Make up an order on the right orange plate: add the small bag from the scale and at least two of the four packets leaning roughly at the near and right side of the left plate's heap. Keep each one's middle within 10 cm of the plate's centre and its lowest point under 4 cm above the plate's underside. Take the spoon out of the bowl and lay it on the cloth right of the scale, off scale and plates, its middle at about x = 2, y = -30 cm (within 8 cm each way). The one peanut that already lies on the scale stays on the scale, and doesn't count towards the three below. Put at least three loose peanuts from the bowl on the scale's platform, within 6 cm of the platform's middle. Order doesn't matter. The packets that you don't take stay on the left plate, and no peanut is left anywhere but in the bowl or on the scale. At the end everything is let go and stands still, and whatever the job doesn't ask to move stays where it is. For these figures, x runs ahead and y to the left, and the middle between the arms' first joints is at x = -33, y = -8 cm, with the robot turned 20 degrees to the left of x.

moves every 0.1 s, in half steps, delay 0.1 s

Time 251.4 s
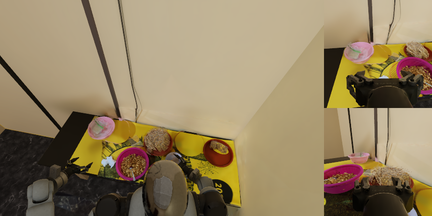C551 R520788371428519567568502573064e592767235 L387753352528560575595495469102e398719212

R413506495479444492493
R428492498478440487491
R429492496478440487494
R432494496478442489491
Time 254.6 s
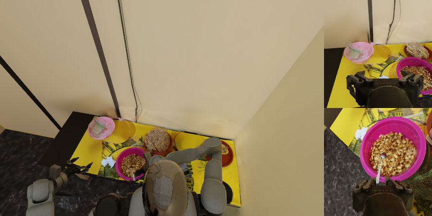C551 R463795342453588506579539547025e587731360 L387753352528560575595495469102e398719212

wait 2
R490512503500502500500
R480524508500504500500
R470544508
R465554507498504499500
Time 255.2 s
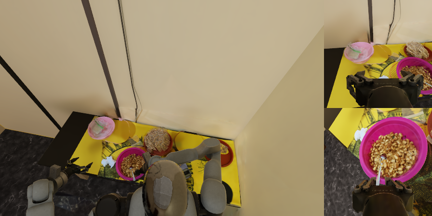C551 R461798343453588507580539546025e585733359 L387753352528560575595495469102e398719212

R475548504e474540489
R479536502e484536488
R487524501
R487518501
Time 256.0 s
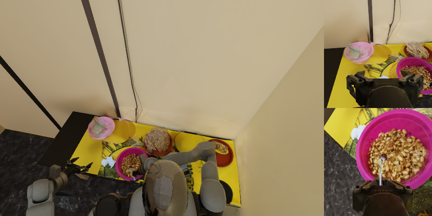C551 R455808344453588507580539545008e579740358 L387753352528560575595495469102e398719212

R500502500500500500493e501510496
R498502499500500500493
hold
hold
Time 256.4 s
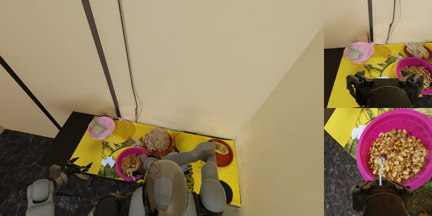C551 R455808344453588507580539545008e579740358 L387753352528560575595495469102e398719212

R500482500
R500460500
R513428502501494498493
R528410502502488497493e520458514
R565432512511470488493e542442513
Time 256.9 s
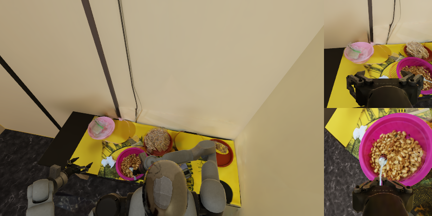C551 R458800344455589506580537546008e581736359 L387753352528560575595495469102e398719212

R594466513514454480493
R612486518513450475493
R615490518513450475493
R616490516515452476493e541324512
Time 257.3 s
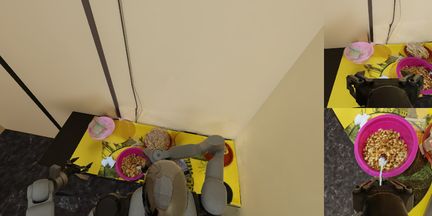C551 R477794346468595500565522573008e589719361 L387753352528560575595495469102e398719212

R617492512513452475493e499208509
R631492526519448469493
R637494528520448468493
R634496519518448468494e433306435
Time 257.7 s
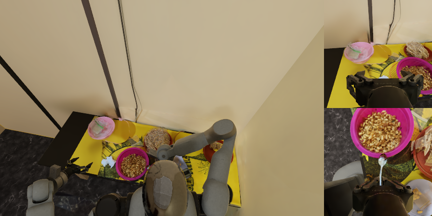C551 R499792348484599500537506593008e589676360 L387753352528560575595495469102e398719212

R631498512515450469494e441358438
R626502509505450479494
R616506502494450488494
R612512498484454498494e556472456
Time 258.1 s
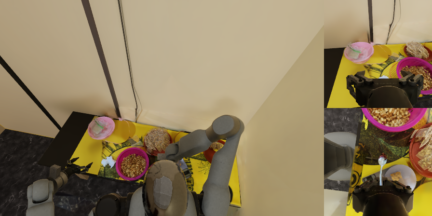C551 R524793351500600504498496600008e584650349 L387753352528560575595495469102e398719212

R604514498474452506494e536466457
R613514504472454505494
R610516511474456506494
R606520506473456508494
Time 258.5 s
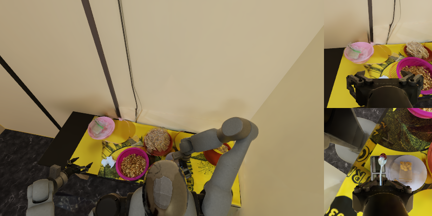C551 R545795350497599486462512591008e593647343 L387753352528560575595495469102e398719212

R606522509473454508494e545538505
R605522508474454506494e545548512
R602522508474454509494
R599524506473454508494
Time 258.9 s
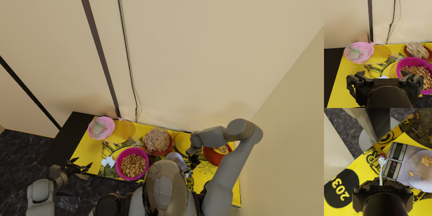C551 R566799350501594465431526568008e600654344 L387753352528560575595495469102e398719212

R600526507473454508494
R579536507478464507494e524566525
R560546506485474504494e527572521
R528562502492486504494
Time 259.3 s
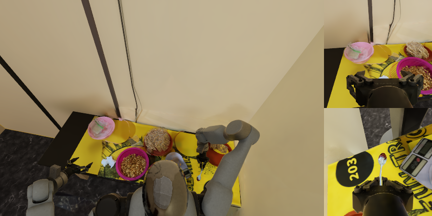C551 R584805351509586451413531538008e604665349 L387753352528560575595495469102e398719212

R510574503
R501568498
R498554499e516558509
R496536502e520546502
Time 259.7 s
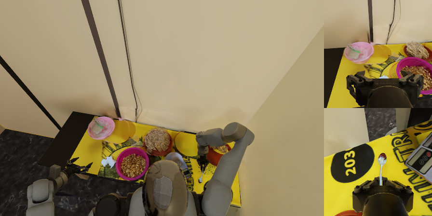C551 R588818351510585449411531534008e605677353 L387753352528560575595495469102e398719212

R496526499
R497514500500500500516
R497506500500500500516
R496502502500500500513
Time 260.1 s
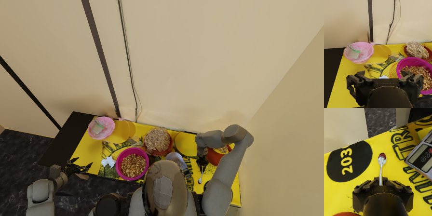C551 R588822351510585449412531534014e607682353 L387753352528560575595495469102e398719212

R496500502e508506496
R496500502e509506494
hold
hold
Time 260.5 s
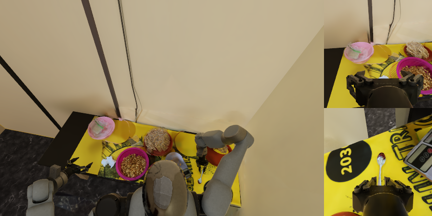C551 R587822351510585449411531534022e608683353 L387753352528560575595495469102e398719212

hold
R500478500
R500458500
R485422504502502501509
R472396505503502500509e531444456
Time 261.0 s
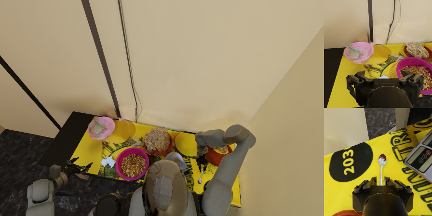C551 R587816351510585449412532535023e609679351 L387753352528560575595495469102e398719212

R429424524521522495515e529454459
R385464534533542494510
R368486531535546493514
R364494533536544491510
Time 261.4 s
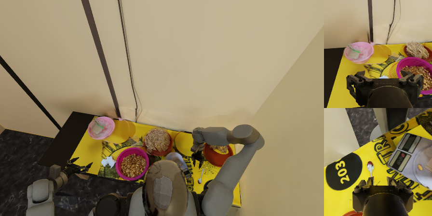C551 R571805357505592462424528558039e612671346 L387753352528560575595495469102e398719212

R362498532536542491514e474512526
R363498531533540491510e469526534
R361500527532542493517
R366498527532538493512
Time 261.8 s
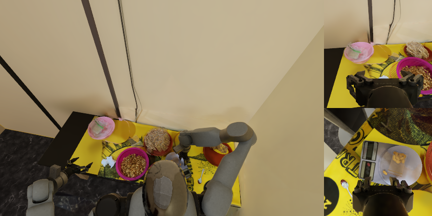C551 R544805366504599487451513586055e604671351 L387753352528560575595495469102e398719212

R398500516522526496508
R429500511515516496500e369432525
R476498510509508494500e414444508
R499498509505500496500
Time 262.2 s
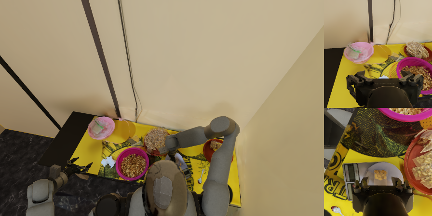C551 R525805369505600500469501595065e586667358 L387753352528560575595495469102e398719212

R504500501
hold
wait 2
R505520496500504500500
R511540495500508500500
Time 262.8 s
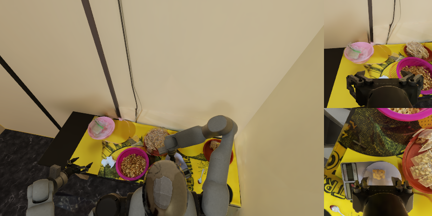C551 R526805370506600502470500595065e583666359 L387753352528560575595495469102e398719212

R512552494498506499500e477520515
R508552499e462512515
R505540503
R504528501
